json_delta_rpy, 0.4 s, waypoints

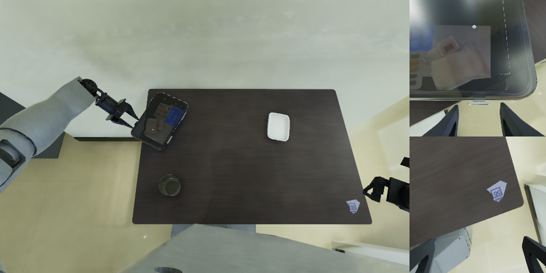R 279 -448 205, 9 -2 -100, -25 -97 0, 89. L 482 414 53, -23 -67 -71, -95 32 0, 42. Base. Head 8 69. Camera 153 67 826, 37 5 -93, 13 -99 0

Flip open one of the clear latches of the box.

{"right": {"rotation": {"roll": -0.1, "pitch": 0.0, "yaw": 0.0}}, "left": {"position": {"x": 1.2, "y": -7.6, "z": -4.9}, "rotation": {"roll": -0.1, "pitch": 0.0, "yaw": -0.1}, "grip": 0.39}, "base": {"forward": -0.1, "left": 0.0, "turn_left": 0.0}}
